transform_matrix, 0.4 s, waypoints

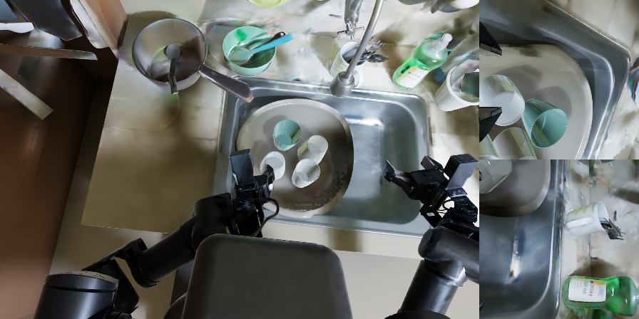R 411 -381 199, 80 28 -53, 25 -96 -13, 107. L 339 -6 155, 67 -6 -74, 19 -95 26, 56. Camera 138 31 985, 27 2 -96, 12 -99 2
right matrix: 0.545 0.252 0.800 0.411 0.030 -0.959 0.282 -0.381 0.838 -0.129 -0.530 0.199; gripper: 0.107
left matrix: 0.718 0.194 0.668 0.339 0.315 -0.947 -0.063 -0.006 0.621 0.255 -0.741 0.155; gripper: 0.056

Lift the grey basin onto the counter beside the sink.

right matrix: 0.720 0.080 0.689 0.397 -0.122 -0.963 0.239 -0.300 0.683 -0.257 -0.684 0.106
left matrix: 0.717 0.195 0.669 0.339 0.316 -0.947 -0.062 -0.006 0.621 0.256 -0.741 0.155
